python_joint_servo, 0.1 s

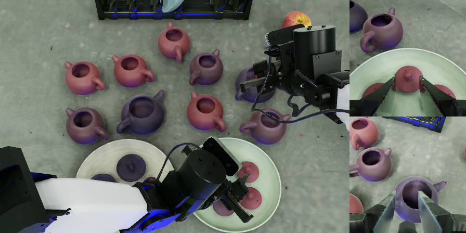R joints 13 100 65 -6 -7 -6, 472 -184 118, 69 26 -67, 35 -94 0, 26. L joints -60 113 56 24 -8 -2, 274 -128 57, 52 -66 -54, -79 -61 -2, 27. Camera -15 -3 724, 52 0 -85, 1 -100 1
right.servo_j([0.219, 1.744, 1.142, -0.108, -0.118, -0.100])
right.gripper.move(0.026)
left.servo_j([-1.047, 1.971, 0.977, 0.427, -0.138, -0.040])
left.gripper.move(0.027)

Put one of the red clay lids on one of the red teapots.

right.servo_j([0.219, 1.745, 1.143, -0.109, -0.118, -0.101])
right.gripper.move(0.025)
left.servo_j([-1.048, 1.982, 0.980, 0.434, -0.132, -0.034])
left.gripper.move(0.026)
